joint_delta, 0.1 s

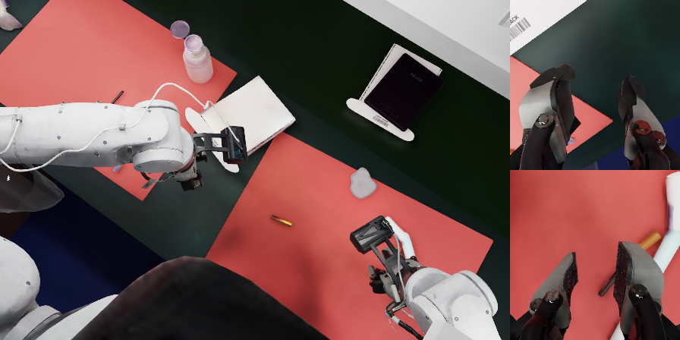R joints -49 -36 37 -111 -34 -18 70, 364 -169 88, 14 32 -94, 91 -41 0, 31. L joints 48 -28 -29 -118 31 4 -72, 310 238 88, 9 -10 -99, -73 -68 0, 35. Camera 188 5 1029, 20 14 -97, 57 -82 0

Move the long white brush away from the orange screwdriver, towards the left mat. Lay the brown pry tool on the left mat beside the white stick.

R502532515508519548540501 L454379533533539452448501
